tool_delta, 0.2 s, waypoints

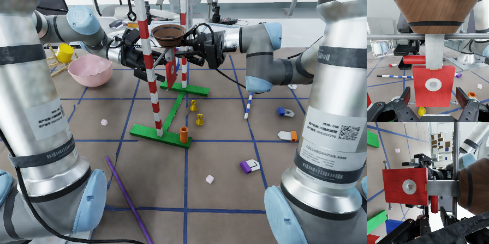R -28 329 652, -92 26 29, -25 -97 9, 26. L -55 392 608, 93 26 -28, -29 0 -96, 88. Camera 579, -1 73 68, 100 2 0

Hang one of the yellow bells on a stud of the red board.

R502497489500500500501 L500500493500500500499
